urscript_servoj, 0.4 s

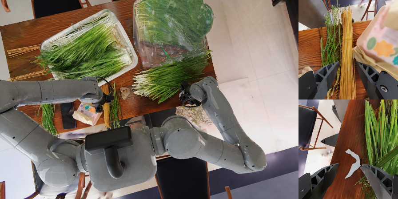R joints -162 -39 132 -134 -25 -8 74, 131 -350 23, -4 13 -99, 95 32 0, 62. L joints 157 62 -124 -126 7 -12 -44, 194 118 30, -21 3 -98, 15 99 0, 42. Camera 131 -125 1019, 2 -1 -100, -23 -97 0
servoj([-2.8216, -0.6759, 2.3124, -2.3319, -0.4278, -0.1351, 1.2923]) # right
rq_move(54) # right
servoj([2.7438, 1.0866, -2.1577, -2.2029, 0.1185, -0.2114, -0.7654]) # left
rq_move(120) # left

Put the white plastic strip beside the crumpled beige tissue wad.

servoj([-2.8166, -0.6682, 2.2945, -2.3218, -0.4365, -0.1332, 1.2793]) # right
rq_move(50) # right
servoj([2.7275, 1.1147, -2.1307, -2.1998, 0.1120, -0.2075, -0.7312]) # left
rq_move(117) # left
